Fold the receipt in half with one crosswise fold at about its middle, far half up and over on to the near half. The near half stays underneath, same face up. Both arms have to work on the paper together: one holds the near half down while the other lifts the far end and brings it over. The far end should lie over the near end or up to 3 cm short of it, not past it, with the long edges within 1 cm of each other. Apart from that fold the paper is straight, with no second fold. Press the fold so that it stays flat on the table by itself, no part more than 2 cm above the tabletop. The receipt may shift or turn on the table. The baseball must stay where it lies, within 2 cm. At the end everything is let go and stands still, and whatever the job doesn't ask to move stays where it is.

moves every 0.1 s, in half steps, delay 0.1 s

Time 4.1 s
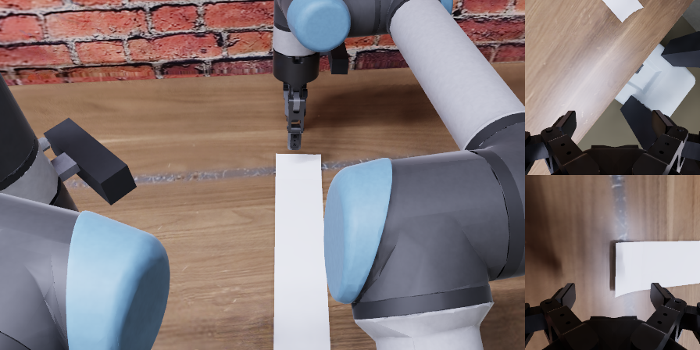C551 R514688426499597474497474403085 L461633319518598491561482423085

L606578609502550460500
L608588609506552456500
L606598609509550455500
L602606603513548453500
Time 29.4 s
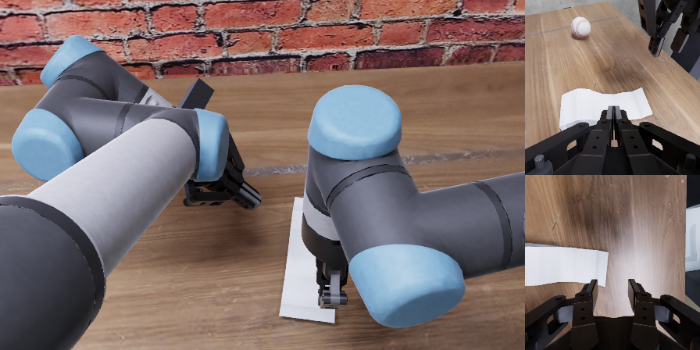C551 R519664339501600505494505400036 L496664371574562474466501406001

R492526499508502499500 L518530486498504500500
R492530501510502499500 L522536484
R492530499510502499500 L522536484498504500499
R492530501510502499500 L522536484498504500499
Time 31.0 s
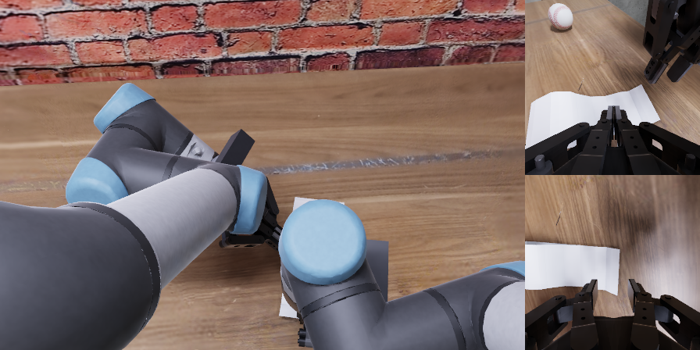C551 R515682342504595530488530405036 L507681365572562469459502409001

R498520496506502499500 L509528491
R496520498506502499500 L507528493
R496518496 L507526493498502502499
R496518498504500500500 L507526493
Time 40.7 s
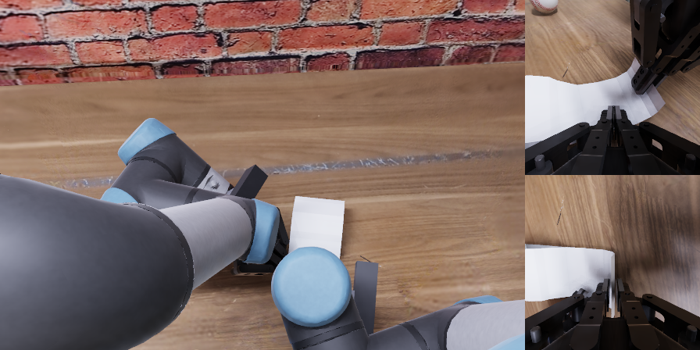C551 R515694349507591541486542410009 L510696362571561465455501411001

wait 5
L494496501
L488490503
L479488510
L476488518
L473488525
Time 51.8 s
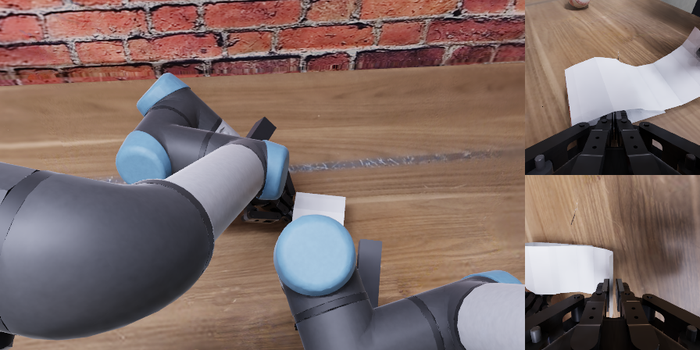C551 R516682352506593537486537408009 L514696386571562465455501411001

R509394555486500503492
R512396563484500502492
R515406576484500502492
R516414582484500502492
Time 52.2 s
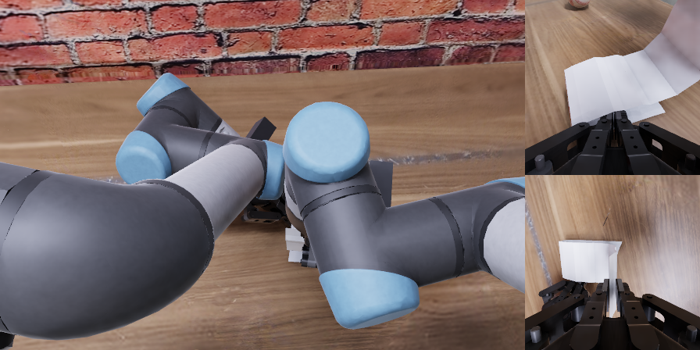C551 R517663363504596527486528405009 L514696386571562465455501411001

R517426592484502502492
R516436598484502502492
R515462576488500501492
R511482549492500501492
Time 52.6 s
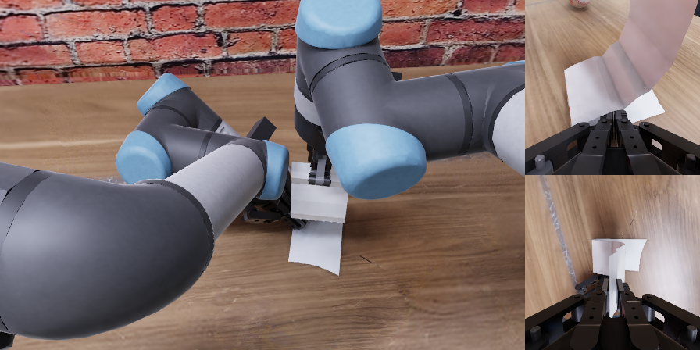C551 R520650380503598518485519403009 L514696386571562465455501411001

R509496529494500499492
R509494531494502501492
R509494533494500499492
R509496533494500501492
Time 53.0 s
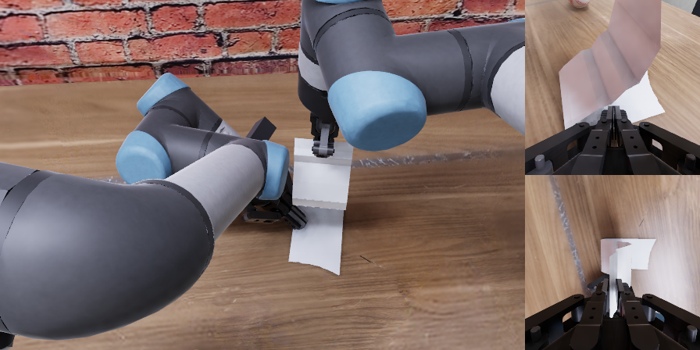C551 R520648385502599515485516402009 L514696386571562465455501411001

R509496533
R508500523
R508502525496502500492
R507504527494502499492
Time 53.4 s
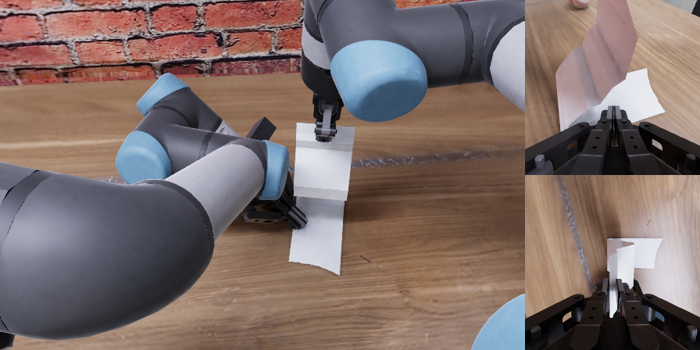C551 R521647390502599514485514402009 L514696386571562465455501411001

R509502535494502499492
R509504533494500499492
R509504533
R511504533494500501492
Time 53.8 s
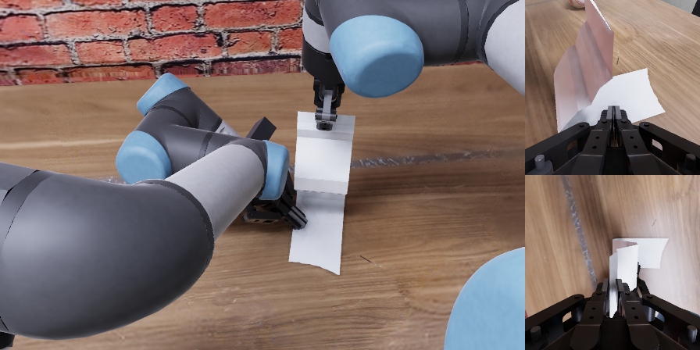C551 R522647396502599511485511402009 L514696386571562465455501411001

R511504533
R510506525
R508508525496500500492
R507510527494500499492
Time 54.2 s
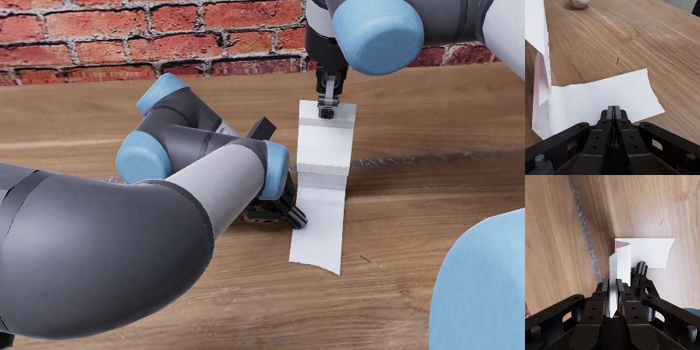C551 R523647400501600509485509402009 L514696386571562465455501411001

R509512533494502499492
R509512531494502499492
R511512533
R511512533494500501492
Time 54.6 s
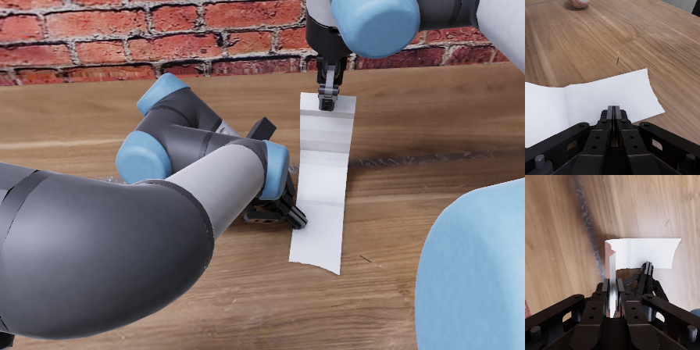C551 R524648406501600506485506401009 L514696386571562465455501411001

R511514533
R508512523
R508514523496500500492
R508516525494500499492
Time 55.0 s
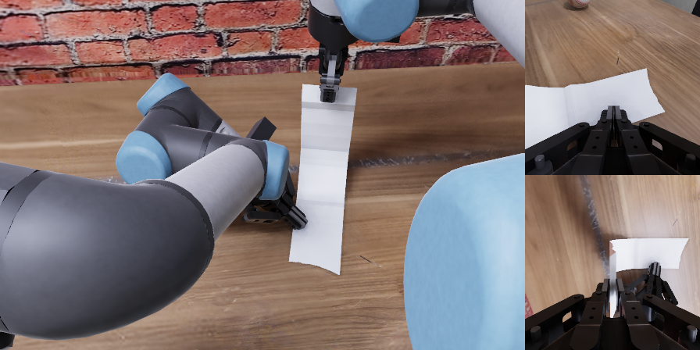C551 R524649411500600504485504401009 L514696386571562465455501411001

R509520531494502499492
R509520531494502499492
R509520529
R509520531494500501492
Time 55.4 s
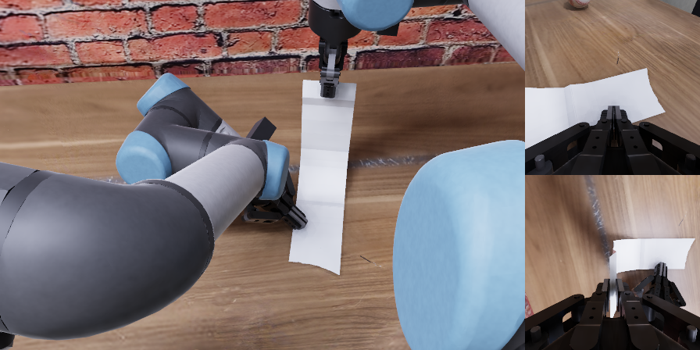C551 R525651416501600501485502401009 L514696386571562465455501411001

R509520529
R510518525
R508520523496500500492
R508524523
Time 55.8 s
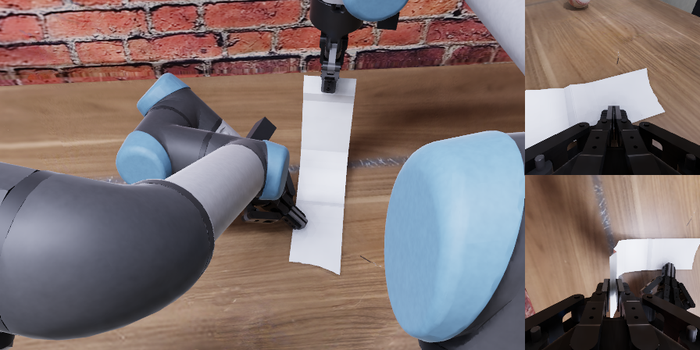C551 R526653421500600500485500401009 L514696386571562465455501411001

R509526527494500499492
R510528525494502499492
R509526527494502501492
R509528527
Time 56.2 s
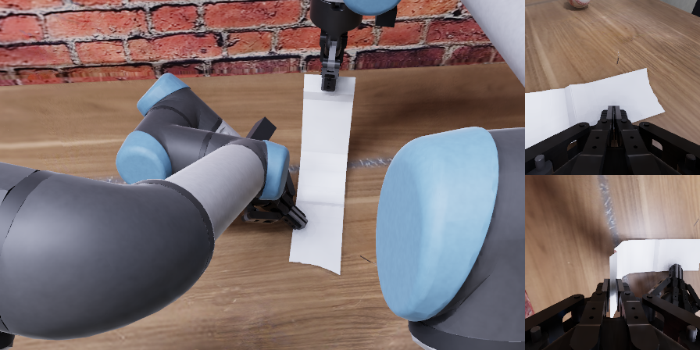C551 R527657425500600497485497401009 L514696386571562465455501411001

R509526527496500502492
R508522519
R506524517496500500492
R506528517
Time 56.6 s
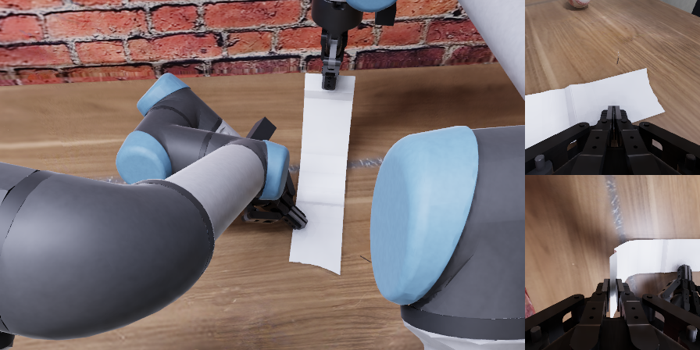C551 R527660429499600496485495401008 L514696386571562465455501411001

R508532523494502499492
R510532521
R510532523
R508532521496500500492
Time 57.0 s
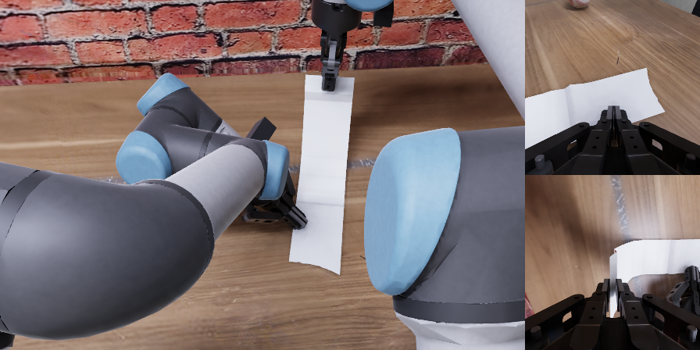C551 R528664433499600494485493401008 L514696386571562465455501411001

R508530521
R507524515
R507524513
R507524513
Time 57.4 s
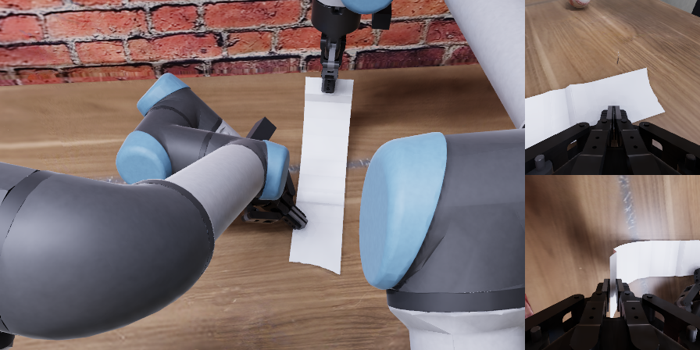C551 R528668436499600493485492401008 L514696386571562465455501411001

R507526513496500500492
R507524511
R507522509
R507520509
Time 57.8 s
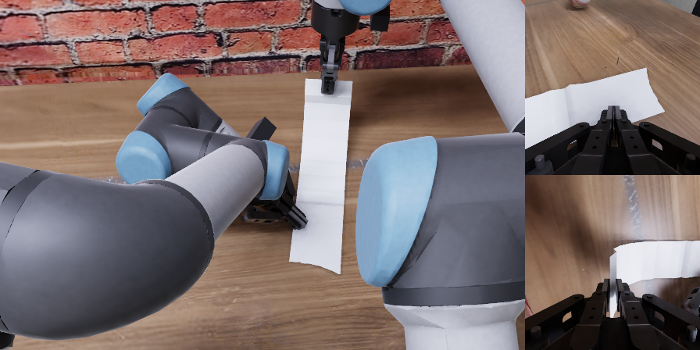C551 R528671438499600491485491401008 L514696386571562465455501411001

R507520509
R507518509
R507518507
R505516507
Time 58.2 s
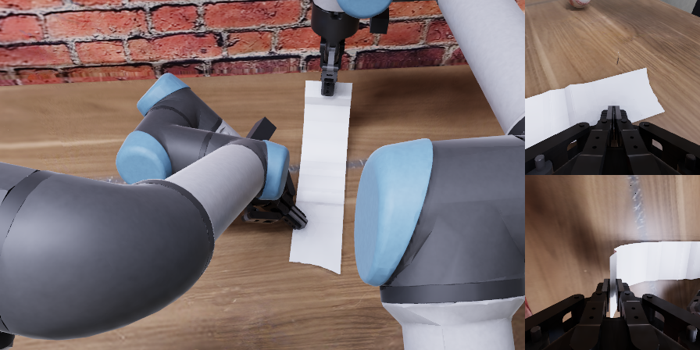C551 R529672439499600491485491401008 L514696386571562465455501411001

R506516505498502500492
R506516505
R506514503
R506514503
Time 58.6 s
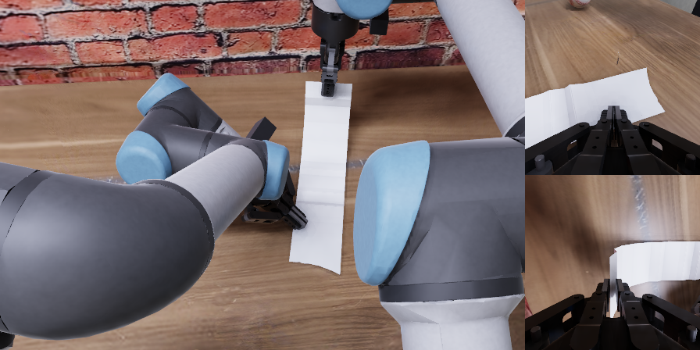C551 R529674440499600491485491402008 L514696386571562465455501411001

R506512503
R506514505
R506514505498500502492
R506514503
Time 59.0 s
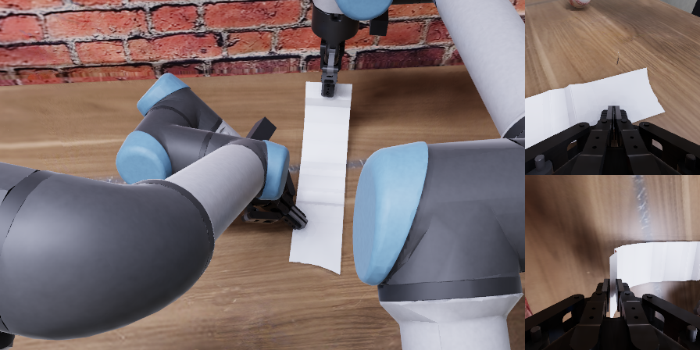C551 R529675441499600491485491402008 L514696386571562465455501411001

R504512502
R504512502
R506514503
R506514503
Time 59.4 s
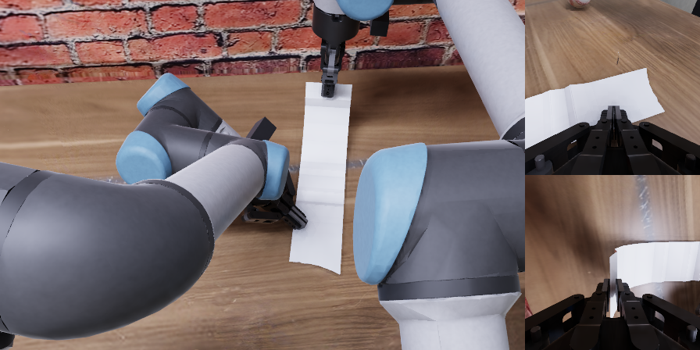C551 R529675441498600491485491402008 L514696386571562465455501411001

R506514503
R504514502
R504512500
R504510500
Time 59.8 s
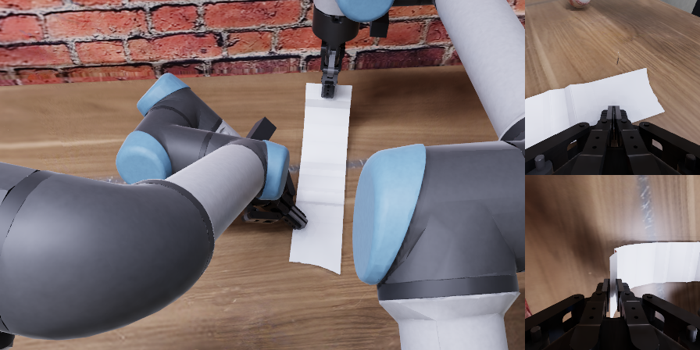C551 R529676442498600491485491402008 L514696386571562465455501411001

R504508500
R504508500
R504510500
R504508500
R504504500
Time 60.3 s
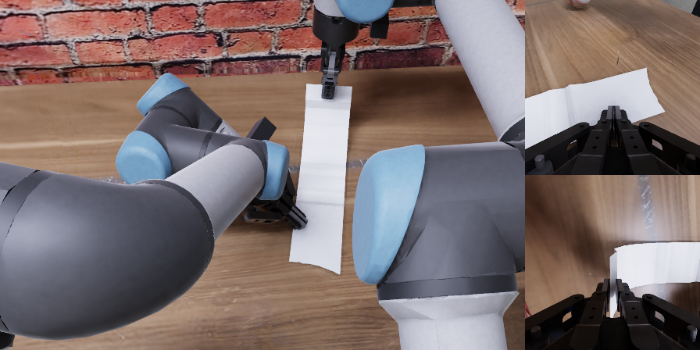C551 R529677442498600490485490402008 L514696386571562465455501411001

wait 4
R500502500
R500504502
R500504504
R500504504502500498492
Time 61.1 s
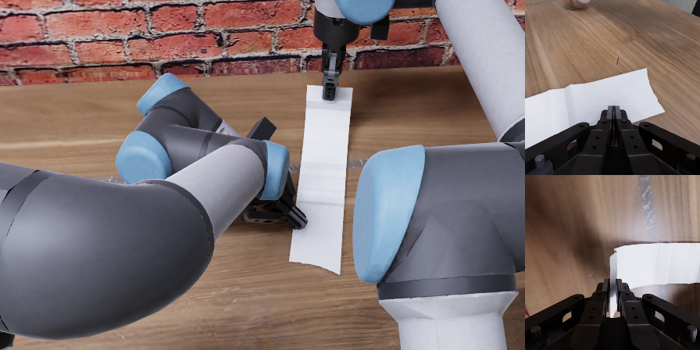C551 R530678442498599490485490402008 L514696386571562465455501411001

R500504504
R500504502
R500500504504500500492
R500502504
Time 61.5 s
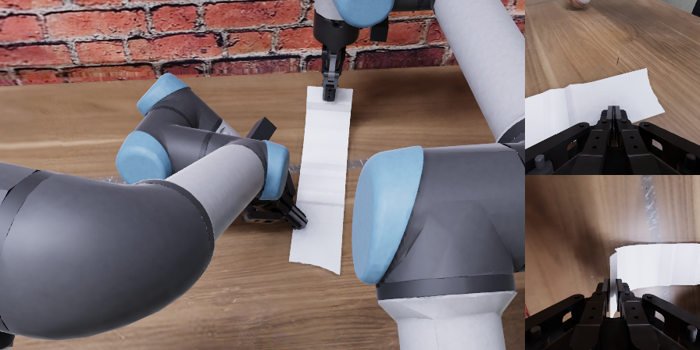C551 R530679443499600491485491402008 L514696386571562465455501411001

R500500504504500498492
R498496504
R498500504504500498492
R498498504
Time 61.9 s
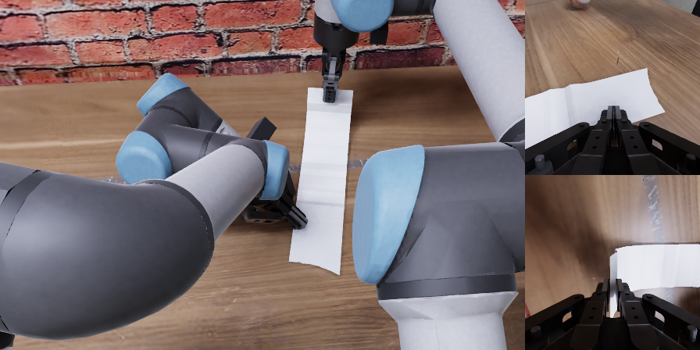C551 R530680443499600493484493402008 L514696386571562465455501411001

R498500504504500500492
R498496504
R498496504504500500492
R500500500500500500492
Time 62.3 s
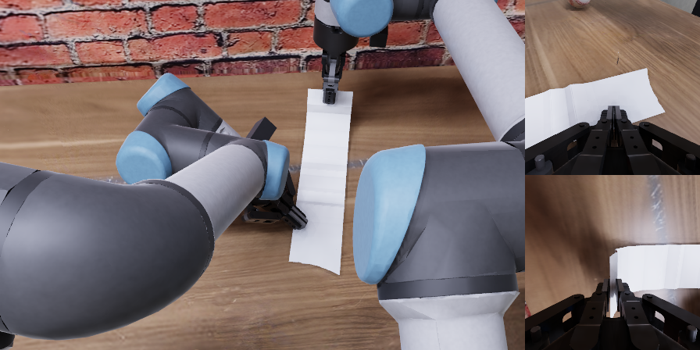C551 R531681444499600494484494401008 L514696386571562465455501411001

hold
hold
R498494502
R498494500
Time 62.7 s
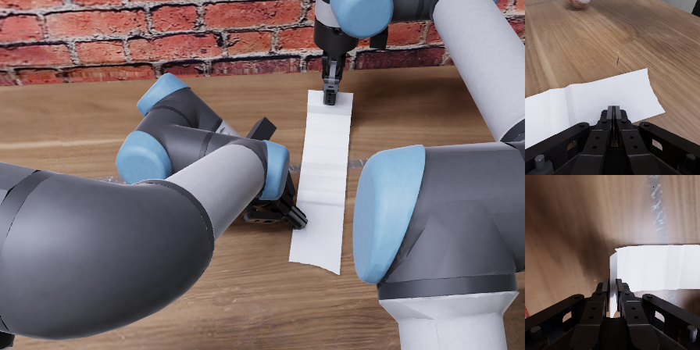C551 R531682444500600493484493401008 L514696386571562465455501411001

R498496498
R498498496
R498496500
R498494500
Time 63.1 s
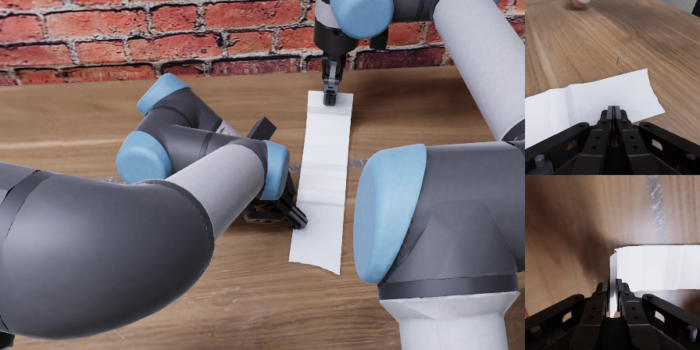C551 R531682443500600493484493401008 L514696386571562465455501411001

R498494500
hold
hold
hold
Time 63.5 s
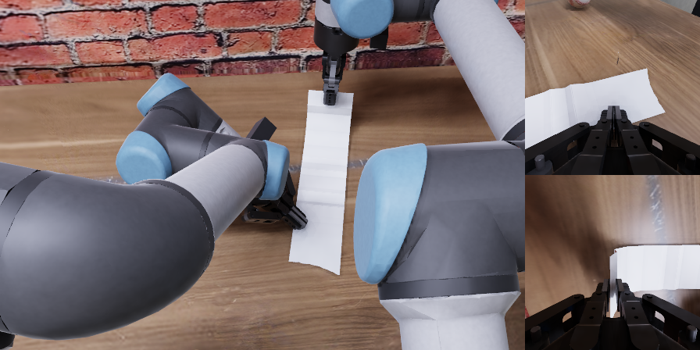C551 R531681443500600494484494401008 L514696386571562465455501411001

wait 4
R499508506506500499492
R501516512512500499492
R501522514514500499492
R501520512512500499492
R501518512510500499492
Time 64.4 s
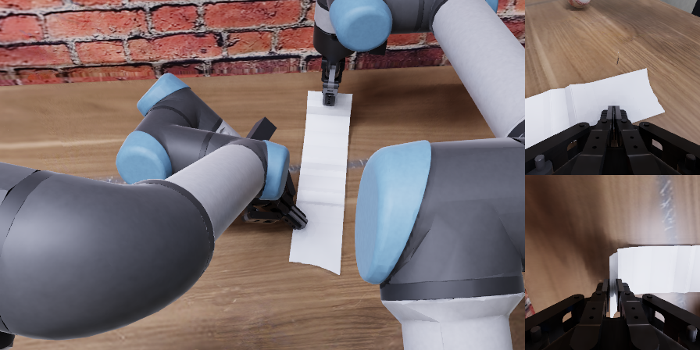C551 R531684445500600501484501401008 L514696386571562465455501411001

R501516510510500499492
R501510506506500499492
R502510504504500498492
R501508506504500498492
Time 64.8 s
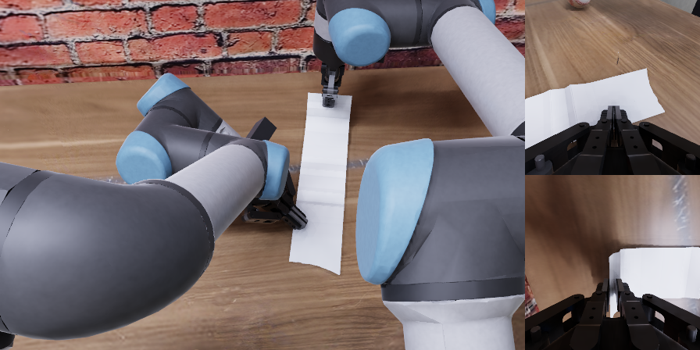C551 R531686447501600506484506401008 L514696386571562465455501411001

R501512508506500499492
R501514508
R499512508504500498492
R499512506
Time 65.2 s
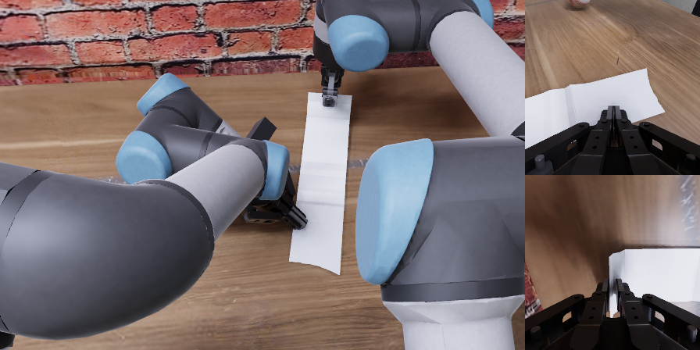C551 R531687449501600509484509402008 L514696386571562465455501411001

R500514504504500498492
R502512504
R502514504
R502510504502500500492
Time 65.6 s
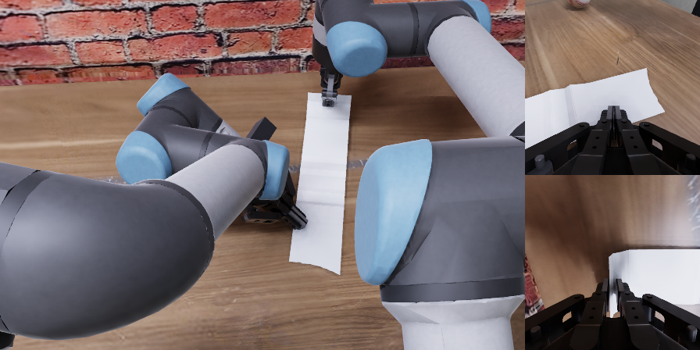C551 R531688450502599511485512402008 L514696386571562465455501411001

R502514502
R502512502
R502508504
R502510504
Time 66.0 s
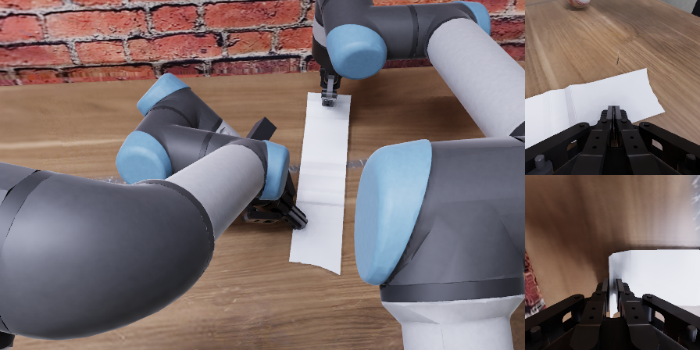C551 R531688450502599513485513402009 L514696386571562465455501411001

R502512504500500500492
R504514504
R504514504
R504514504500500500492
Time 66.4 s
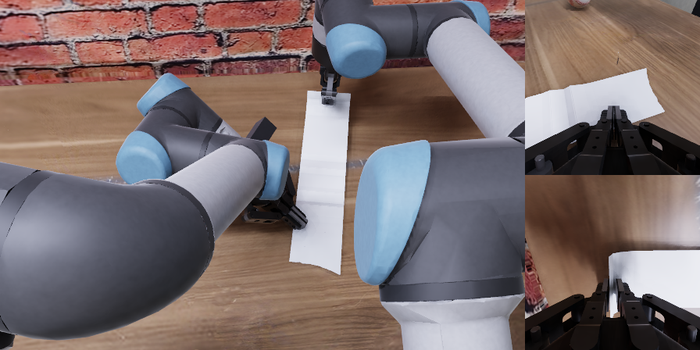C551 R531689451502599513485513402009 L514696386571562465455501411001

R504514504
R504514504502500500492
R504514502
R504514500
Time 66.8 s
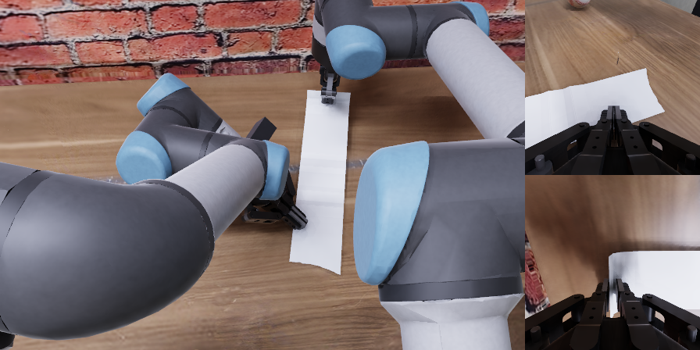C551 R531689452502599515485515402009 L514696386571562465455501411001

R504508500
R504508500
R504506500
R502506500
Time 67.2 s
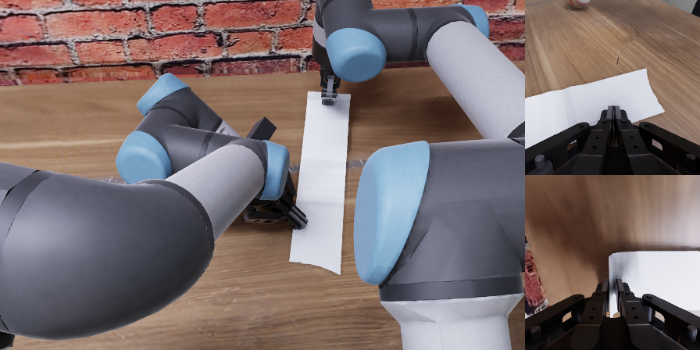C551 R532690452502599514485514402009 L514696386571562465455501411001

R502504500
hold
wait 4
R498500498 L500494504
R499500494 L499486508
